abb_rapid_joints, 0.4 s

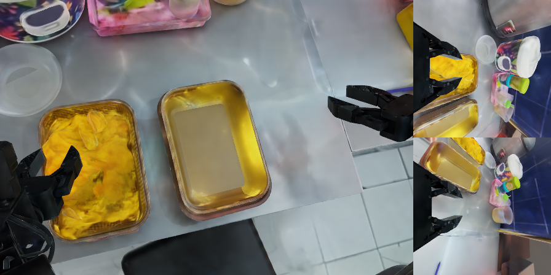R joints 41 -16 -37 -152 -34 67 20, 291 -324 213, 66 21 -72, 15 -98 -15, 55. L joints 15 14 12 -136 2 74 -32, 392 250 152, 60 -31 -74, -28 -95 16, 56. Camera 206 141 861, 16 -24 -96, -38 -91 17
T_ROB_R: MoveAbsJ [41.3,-16.0,-37.0,-151.8,-34.0,67.4,19.7], vmax, fine, tool0;
T_ROB_R: g_MoveTo 54.9;
T_ROB_L: MoveAbsJ [15.1,13.7,11.7,-136.2,2.2,73.9,-32.0], vmax, fine, tool0;
T_ROB_L: g_MoveTo 56.2;

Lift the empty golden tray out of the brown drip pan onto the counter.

T_ROB_R: MoveAbsJ [38.7,-15.7,-33.6,-151.8,-37.6,70.5,13.0], vmax, fine, tool0;
T_ROB_R: g_MoveTo 54.1;
T_ROB_L: MoveAbsJ [15.5,11.0,8.9,-139.4,1.3,77.6,-29.2], vmax, fine, tool0;
T_ROB_L: g_MoveTo 54.3;
